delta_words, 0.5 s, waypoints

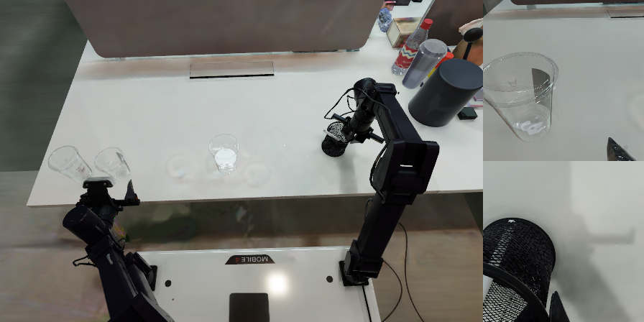R 349 784 515, 5 100 7, 79 0 -61, 5. L -400 748 346, -9 29 95, 100 6 7, 87. Camera 866, -2 87 49, 100 2 0

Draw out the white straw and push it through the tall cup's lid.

R right 0 tipaway 0 close 5 L right 76 up 21 near 36 tipnear 9 cw 7 tipright 2 open 1
